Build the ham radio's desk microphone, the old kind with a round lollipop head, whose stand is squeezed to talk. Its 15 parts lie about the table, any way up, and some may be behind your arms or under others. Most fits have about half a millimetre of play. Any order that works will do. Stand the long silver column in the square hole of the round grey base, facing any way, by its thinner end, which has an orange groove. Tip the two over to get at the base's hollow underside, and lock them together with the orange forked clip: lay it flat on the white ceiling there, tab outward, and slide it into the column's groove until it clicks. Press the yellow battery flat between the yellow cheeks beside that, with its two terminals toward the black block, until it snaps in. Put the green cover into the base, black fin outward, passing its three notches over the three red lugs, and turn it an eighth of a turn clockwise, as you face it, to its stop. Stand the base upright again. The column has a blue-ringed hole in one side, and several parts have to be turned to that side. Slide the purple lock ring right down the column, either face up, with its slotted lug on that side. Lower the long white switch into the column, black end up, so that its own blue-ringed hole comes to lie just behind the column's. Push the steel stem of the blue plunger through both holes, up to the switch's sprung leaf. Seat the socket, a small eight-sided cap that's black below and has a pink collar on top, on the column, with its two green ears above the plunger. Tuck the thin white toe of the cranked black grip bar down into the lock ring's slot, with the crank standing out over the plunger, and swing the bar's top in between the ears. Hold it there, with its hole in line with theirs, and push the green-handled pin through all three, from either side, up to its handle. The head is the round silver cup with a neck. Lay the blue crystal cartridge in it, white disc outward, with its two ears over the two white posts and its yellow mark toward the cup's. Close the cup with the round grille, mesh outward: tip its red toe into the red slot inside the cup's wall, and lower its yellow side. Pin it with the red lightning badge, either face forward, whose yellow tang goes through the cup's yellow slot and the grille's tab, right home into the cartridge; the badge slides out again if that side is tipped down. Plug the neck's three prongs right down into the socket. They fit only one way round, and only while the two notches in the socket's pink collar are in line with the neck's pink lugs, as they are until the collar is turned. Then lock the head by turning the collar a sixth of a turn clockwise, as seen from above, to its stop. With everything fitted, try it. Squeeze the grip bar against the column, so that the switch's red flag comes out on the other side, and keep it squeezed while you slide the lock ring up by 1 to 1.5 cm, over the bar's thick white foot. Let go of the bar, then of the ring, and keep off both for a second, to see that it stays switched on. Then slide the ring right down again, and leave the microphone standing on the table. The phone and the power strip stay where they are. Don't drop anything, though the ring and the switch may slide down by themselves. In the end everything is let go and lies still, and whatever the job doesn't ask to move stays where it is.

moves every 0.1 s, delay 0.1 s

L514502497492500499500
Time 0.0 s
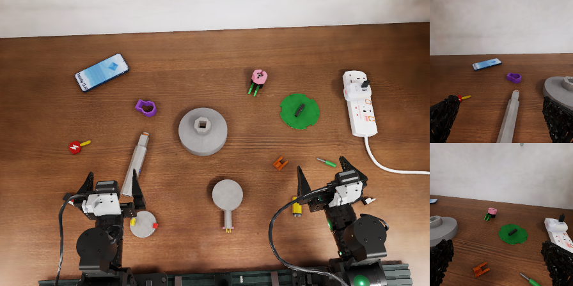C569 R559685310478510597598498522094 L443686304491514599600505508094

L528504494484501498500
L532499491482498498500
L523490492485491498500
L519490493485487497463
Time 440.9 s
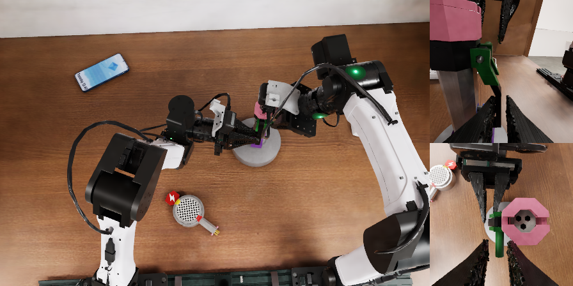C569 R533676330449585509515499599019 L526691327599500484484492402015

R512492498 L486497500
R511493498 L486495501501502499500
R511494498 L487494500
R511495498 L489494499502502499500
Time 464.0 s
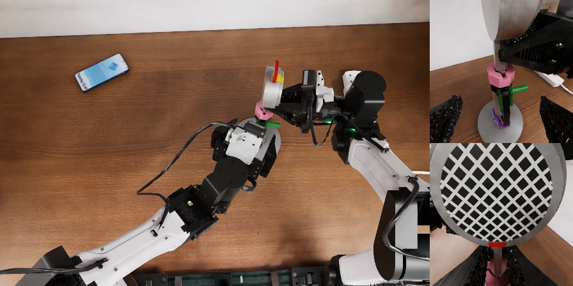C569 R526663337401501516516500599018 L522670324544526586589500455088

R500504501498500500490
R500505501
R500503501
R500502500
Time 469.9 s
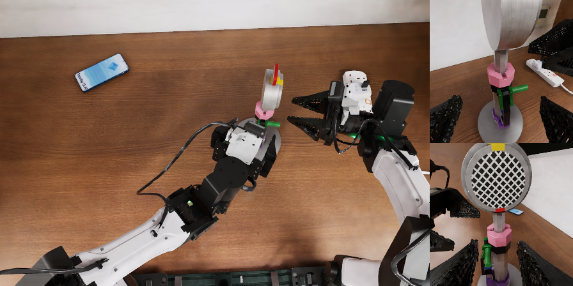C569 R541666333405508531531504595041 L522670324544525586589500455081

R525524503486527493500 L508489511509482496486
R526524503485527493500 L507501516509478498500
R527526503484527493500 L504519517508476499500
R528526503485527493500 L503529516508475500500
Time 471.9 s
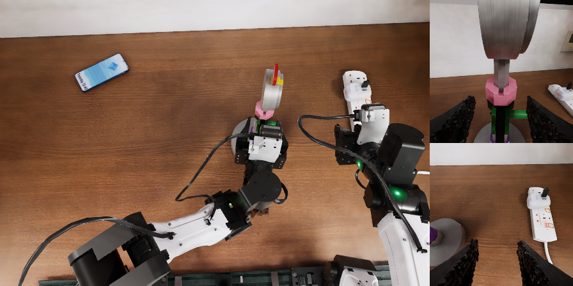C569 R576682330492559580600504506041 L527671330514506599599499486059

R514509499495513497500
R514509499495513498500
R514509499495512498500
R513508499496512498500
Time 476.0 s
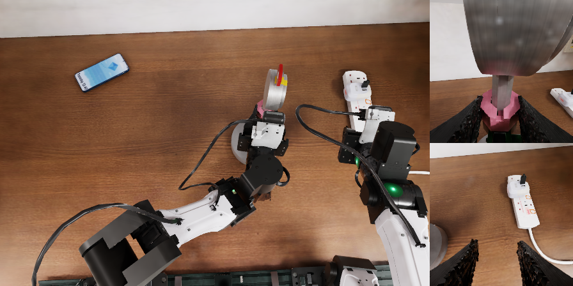C569 R582685329510565575599500487041 L529671337515506599599499485040

L500501499500500500505
hold
hold
hold
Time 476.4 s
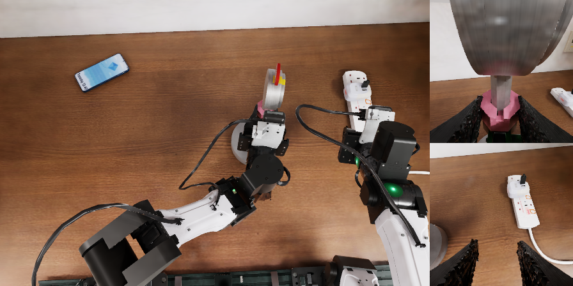C569 R582685329510565575599500487041 L529671337515506599599500485040

hold
L497502497500506500500
L494503495499512501500
L496503495499517501500
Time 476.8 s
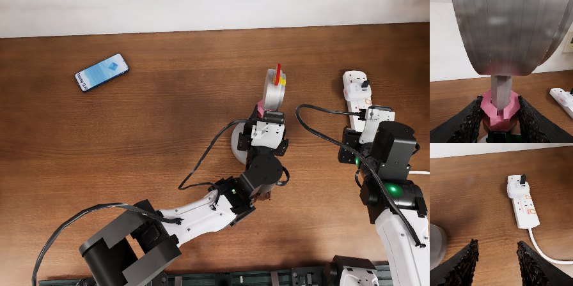C569 R582685329510565575599500487041 L529671337517506598599499483040

L499503495499520502500
L500502497500521502500
L501502496500521502500
L501502496500521502500
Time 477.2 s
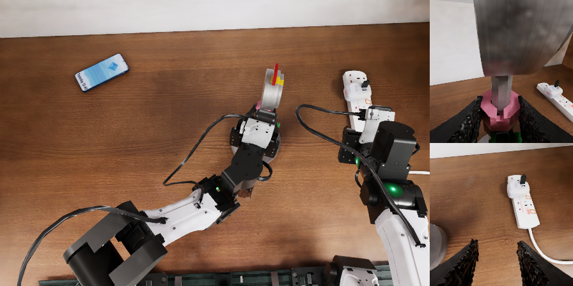C569 R582685329510565575599500487041 L528671338535506594594498465040

L501502495500522502500
L501502495501522502500
L502502495501522502500
L503501496501520502500
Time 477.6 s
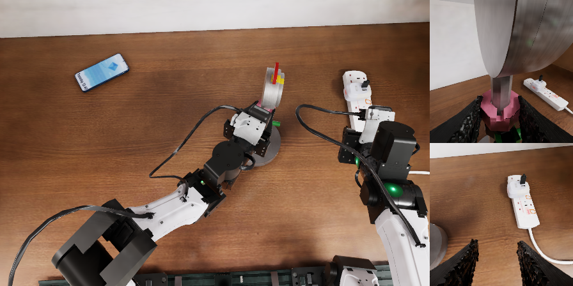C569 R582685329510565575599500487041 L529671338553506585585498447040

L504500497501518502500
L505498498501516501500
L504499497501518501500
L504499497501519501500
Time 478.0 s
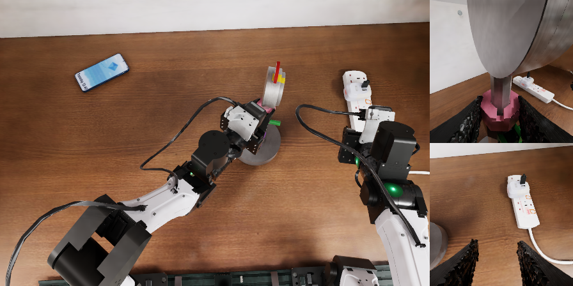C569 R582685329510565575599500487041 L529671338568505573573499432040

L504499496501521501500
L504499496501522502500
L504499495501522502500
L504499495502522501500
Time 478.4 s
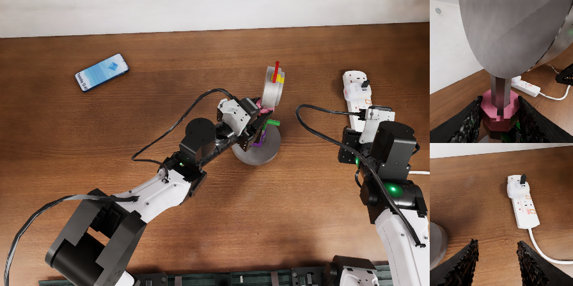C569 R582685329510565575599500487041 L529671338580506560560498420040

L504499495502522501500
L504500495502522501500
L503500494502522501500
L502500493502522501500
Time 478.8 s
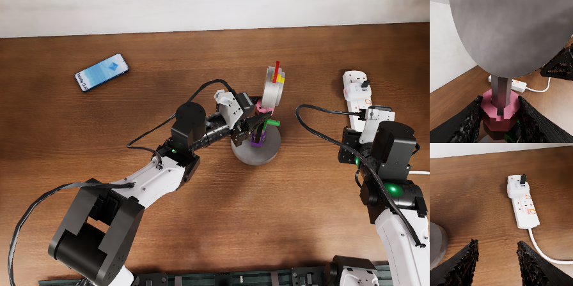C569 R582685329510565575599500487041 L529671338590505542542498409040

L502500493501516501500
L502500494501510501500
L502500495501506501500
L502500496501504501500
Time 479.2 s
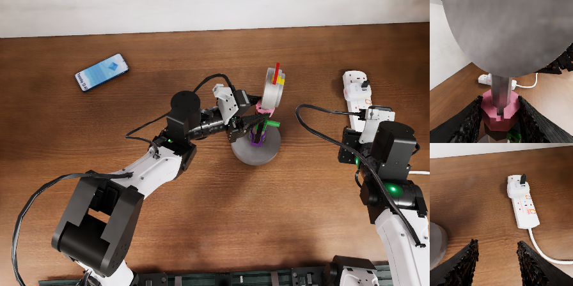C569 R582685329510565575599500487041 L529671337595506530530499405040

L502500497501503500500
L502500497
L502500498
L502500498
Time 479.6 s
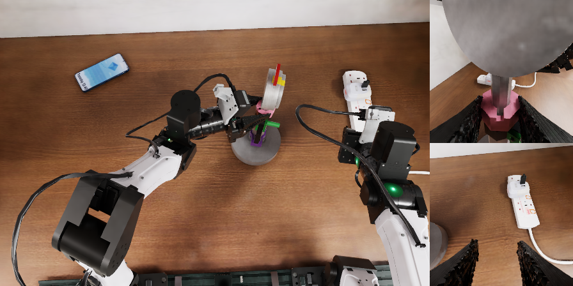C569 R582685329510565575599500487041 L529671337596506528528499404040

L501500498
hold
hold
L501500499500501500519
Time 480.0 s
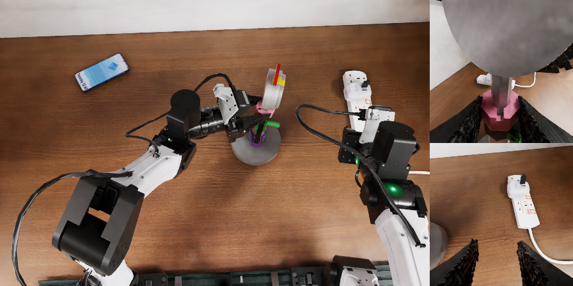C569 R582685329510565575599500487041 L529671337596506528528499404040

L501500499500501500519
L500499501500500500511
L499498503
L499498504
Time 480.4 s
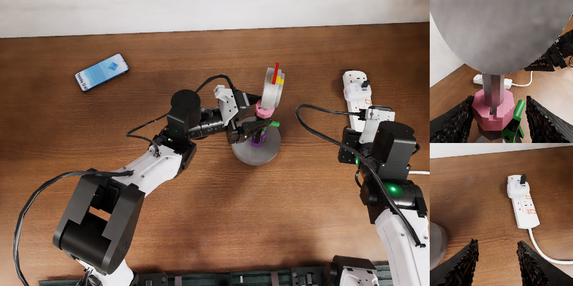C569 R582685329510565575599500487041 L530672336597506525525499403058

L499497504
L493498500
L487498497
L484499494
L482499491500498501500
L487496489
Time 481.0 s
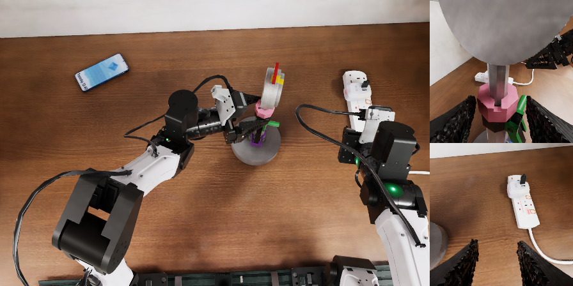C569 R582685329510565575599500487041 L528674336596507526527498404058

L489491490
L488493491
L486495492
L486495492
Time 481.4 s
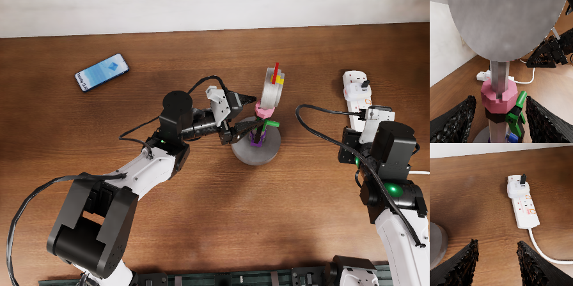C569 R582685329510565575599500487041 L525673336596507527528499404058

L486494492
L489494491
L492495491
L495496490
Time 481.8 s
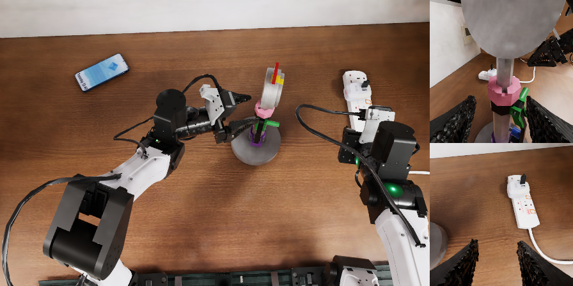C569 R582685329510565575599500487041 L522672336596507528528499404058

L495497491
L495496491
L495497491
L496496493
